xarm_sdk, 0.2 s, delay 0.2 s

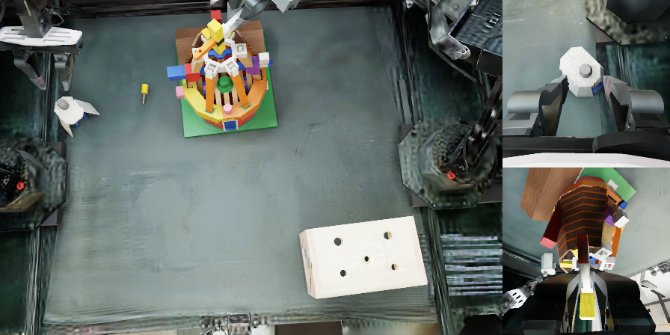R 218 -24 275, -30 40 -87, -77 -64 -3, 8. L 177 351 137, -49 5 -87, 9 100 1, 39. Camera -191 -26 901, 23 -2 -97, -5 -100 0
right.set_servo_cartesian([217.5, -24.2, 275.5, -178.3, 30.0, -49.4])
right.set_gripper_position(104)
left.set_servo_cartesian([177.1, 350.7, 137.2, 179.4, -29.4, 175.0])
left.set_gripper_position(523)

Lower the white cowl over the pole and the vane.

right.set_servo_cartesian([217.5, -24.1, 275.5, -178.4, 30.1, -49.5])
right.set_gripper_position(0)
left.set_servo_cartesian([166.3, 351.5, 120.1, 179.2, -29.9, 174.9])
left.set_gripper_position(541)
